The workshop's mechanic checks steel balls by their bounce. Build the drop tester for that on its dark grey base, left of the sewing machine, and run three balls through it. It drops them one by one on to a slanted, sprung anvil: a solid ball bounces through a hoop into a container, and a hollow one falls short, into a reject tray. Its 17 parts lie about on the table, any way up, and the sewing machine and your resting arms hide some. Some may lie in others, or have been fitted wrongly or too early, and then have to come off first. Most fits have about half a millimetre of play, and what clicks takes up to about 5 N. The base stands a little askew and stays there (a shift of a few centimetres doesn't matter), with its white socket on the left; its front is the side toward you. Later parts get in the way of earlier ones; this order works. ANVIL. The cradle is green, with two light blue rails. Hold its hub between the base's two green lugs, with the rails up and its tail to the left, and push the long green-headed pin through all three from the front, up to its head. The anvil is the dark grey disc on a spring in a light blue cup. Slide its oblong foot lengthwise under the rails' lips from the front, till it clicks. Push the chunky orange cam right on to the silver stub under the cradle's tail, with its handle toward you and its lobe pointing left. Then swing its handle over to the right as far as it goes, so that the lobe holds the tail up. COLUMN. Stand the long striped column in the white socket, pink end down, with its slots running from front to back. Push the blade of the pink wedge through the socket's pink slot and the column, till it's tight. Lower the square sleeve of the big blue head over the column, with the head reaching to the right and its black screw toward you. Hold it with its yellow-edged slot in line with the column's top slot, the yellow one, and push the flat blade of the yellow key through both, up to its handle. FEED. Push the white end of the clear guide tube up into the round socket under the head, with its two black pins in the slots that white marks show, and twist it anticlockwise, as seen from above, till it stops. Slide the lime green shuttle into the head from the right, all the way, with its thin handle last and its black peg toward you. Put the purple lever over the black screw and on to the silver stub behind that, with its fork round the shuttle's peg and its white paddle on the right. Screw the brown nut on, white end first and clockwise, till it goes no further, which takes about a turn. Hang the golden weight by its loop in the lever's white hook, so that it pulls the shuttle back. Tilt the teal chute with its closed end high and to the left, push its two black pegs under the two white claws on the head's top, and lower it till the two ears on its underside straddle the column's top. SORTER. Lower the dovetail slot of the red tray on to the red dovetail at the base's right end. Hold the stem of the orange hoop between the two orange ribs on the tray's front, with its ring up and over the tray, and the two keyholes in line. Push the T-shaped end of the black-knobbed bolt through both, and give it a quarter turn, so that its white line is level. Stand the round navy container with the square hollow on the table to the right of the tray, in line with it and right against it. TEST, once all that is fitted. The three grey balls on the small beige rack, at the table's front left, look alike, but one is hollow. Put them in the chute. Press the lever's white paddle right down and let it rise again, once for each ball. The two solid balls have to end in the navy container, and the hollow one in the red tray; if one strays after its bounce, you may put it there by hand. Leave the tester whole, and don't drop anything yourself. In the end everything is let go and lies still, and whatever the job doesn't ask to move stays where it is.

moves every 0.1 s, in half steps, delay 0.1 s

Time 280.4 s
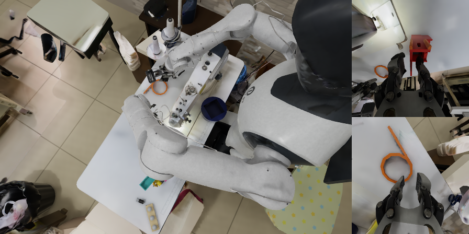C576 R473739374454589502468481593031e569645389 L466726297511599490425502434021e491607255

L500500500500500500486
hold
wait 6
L502476499498498501496
L504450499496496501496
L518412497484480502496
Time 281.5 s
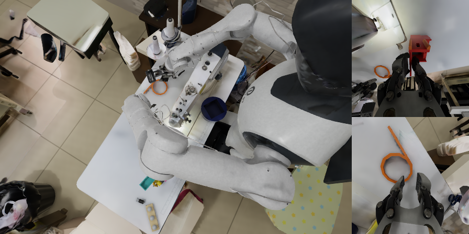C576 R473739374454589502468481593031e569645389 L466725297511599490425501434005e491606255

L529390493474466504496
L545376495465460505496
L551370493461454505496
L564380492462456502496
L571392489466458501496
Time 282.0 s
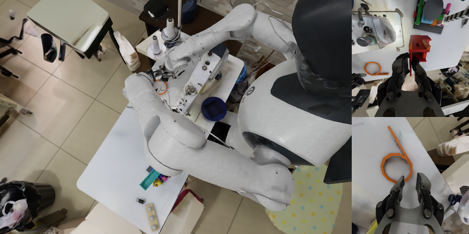C576 R473739374454589502468481593031e569645389 L477696293517592466453477415005e499589259

L588418484476464494496
L598436482486470491496
L610462479496478489496
L615480482503484492496e532446468
L607504477510494504496e534446461
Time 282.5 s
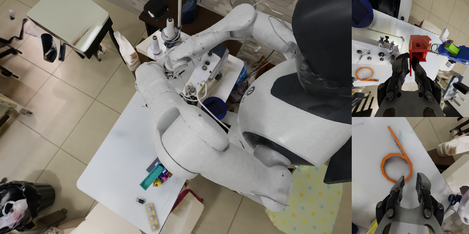C576 R473739374454589502468481593031e569645389 L498681289532585458476465410005e507578259

L589520471514500518496
L577536471521508526496
L565546474525516531496e550454480
L544562470527524530496e550460506
L523572461523528530496
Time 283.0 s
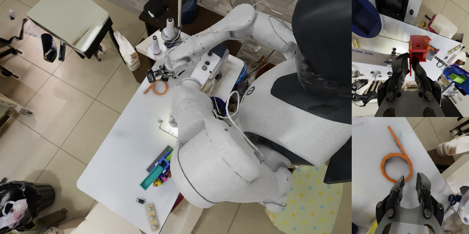C576 R473739374454589502468481593031e569645389 L520690285514596477478480405005e513568250

L498586458521538509496
L480596456517548493496
L466594458511540480496
L463584461506538476496e432570486
L464558474504526483496e452554487
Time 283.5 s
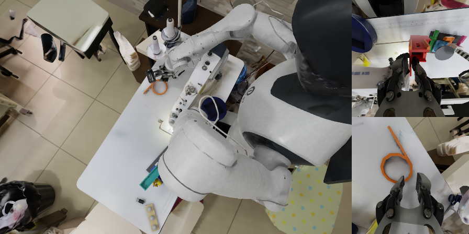C576 R473739374454589502468481593031e569645389 L515711277507599491443497418005e507574251

L478540483502514488496
L491518493500506496496
L497506497
hold
hold
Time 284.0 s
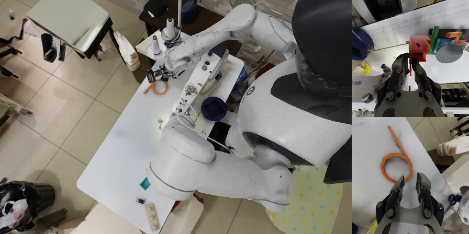C576 R473739374454589502468481593031e569645389 L511718274512599491435501424005e501581250

L500504496
L499508492499502498496
L499508492
L497508493498502501496
L496510491
L497508493
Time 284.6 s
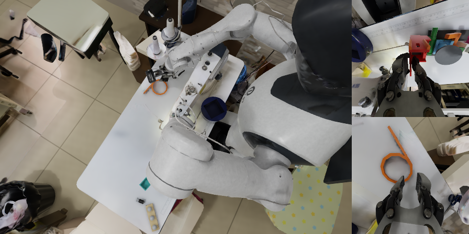C576 R473739374454589502468481593031e569645389 L511720272512599490434501425005e501582250

L499504496
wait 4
L498502501
L498504501
L500506500498500501496
L500508500
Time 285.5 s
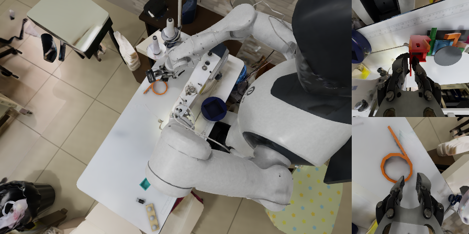C576 R473739374454589502468481593031e569645389 L510721271512599490434501425005e500583251

L500508500
L500508500
L500510500
L500512500
L500512500
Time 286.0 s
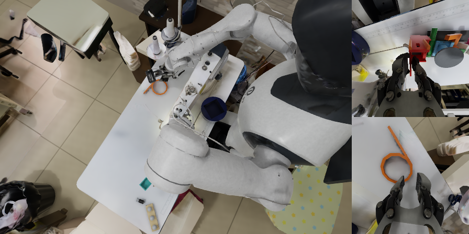C576 R473739374454589502468481593031e569645389 L510724271512599490434500425005e499585252

L500512500
L500512500
L501508502
hold
L500500500
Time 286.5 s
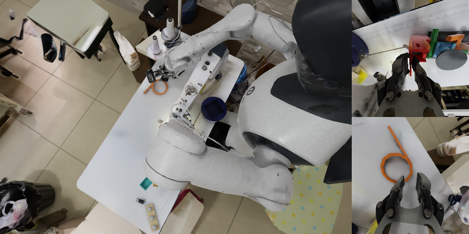C576 R473739374454589502468481593031e569645389 L510726271512599489434500425005e498587253

hold
L500498500
L500496500
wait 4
L500498500500500500520
L500500500500500500520
L500500500500500500515
hold
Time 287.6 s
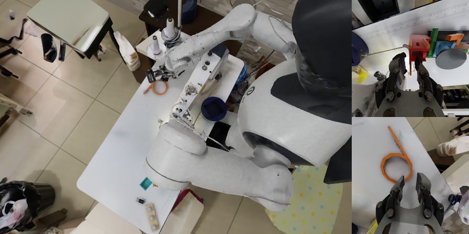C576 R473739374454589502468481593031e569645389 L510725271512599490434500425022e499587253

hold
hold
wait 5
L500488500492500490515
L500476500484500483515
L481456512483492483510
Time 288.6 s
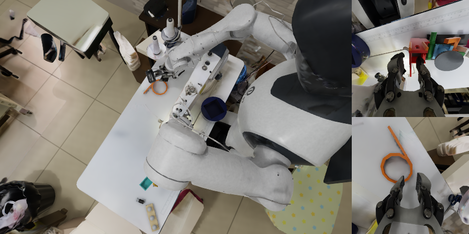C576 R473739374454589502468481593031e569645389 L511724270516598486434500425028e499587253

L472442516480484482500
L449430523488466496500
L434424524494448511500
L427426516497438514500
L424436513499436513500
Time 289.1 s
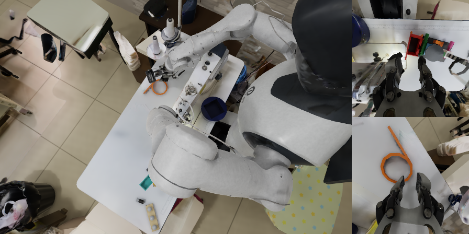C576 R473739374454589502468481593031e569645389 L503708273529593480459494409038e502580250

L419458502499434509500e495494439
L418472494501434504500e484510438
L419492487505432496500
L419506481505434491500
L418518473506434487500
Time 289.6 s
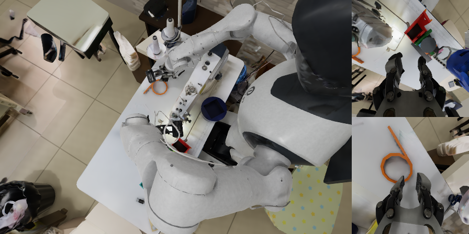C576 R473739374454589502468481593031e569645389 L484700272534594500518493402038e500580236

L417524471507434486500
L419532464507434484500
L420536463509434484500
L426538456509434484500
L431540452509434484500
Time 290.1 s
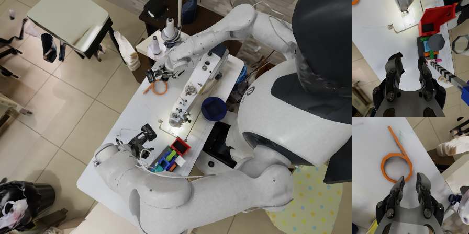C576 R473739374454589502468481593031e569645389 L466705267539588526564494424038e493593227

L439542445509434486500
L446544440509436486500
L456548429509436484500
L465550424509436486500
L478554414509434486500
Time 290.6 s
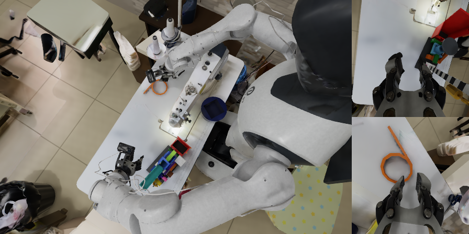C576 R473739374454589502468481593031e569645389 L451716253525578558596486477038e491609214

L486554406509434486500
L497556396508434488500
L502556392507434491500
L513554383502434495500
L520550378497434497500
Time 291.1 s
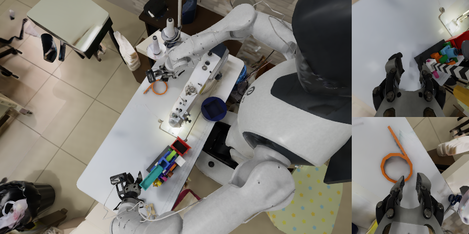C576 R473739374454589502468481593031e569645389 L448727232496571570593477528038e496618200

L528540372492434501500
L530534371487436505500
L533526388487444505500e565490435
L529520406487454505500e541490462
L516510438491468506500
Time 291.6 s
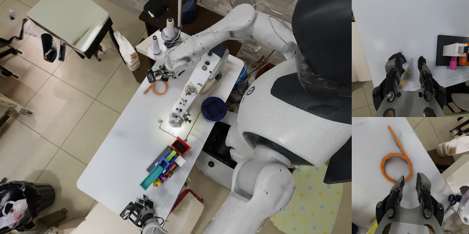C576 R473739374454589502468481593031e569645389 L454738197456576547560486579038e510617183

L511506459495480504500
L505504481499490503500
L502502495
hold
hold
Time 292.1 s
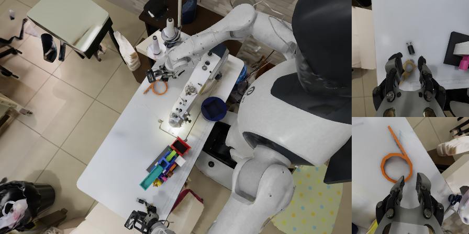C576 R473739374454589502468481593031e569646389 L457740190448576539550490586038e512616181

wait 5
R494518502500500500496
R489536504
R486544503501500497500
R486542501
R485532500
R489528500
